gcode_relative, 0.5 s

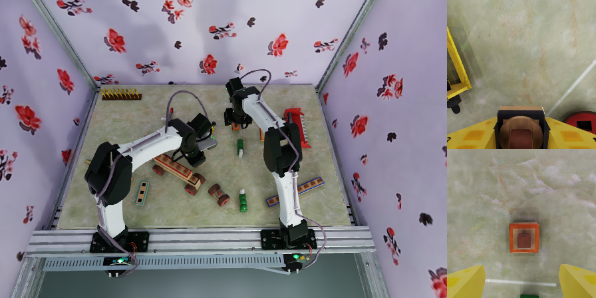R 477 -132 68, 25 4 -97, 10 -99 -1, 57. L 303 41 65, 12 -10 -99, -81 -58 -4, 31. Camera -121 -44 912, 48 -3 -88, -2 -100 2

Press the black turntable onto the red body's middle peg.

T1 G91 G1 X0.0 Y0.0 Z0.0 A0.0 B0.0 C0.0 S57.1
T2 G91 G1 X-9.5 Y26.7 Z29.8 A0.1 B1.6 C-19.9 S0.0
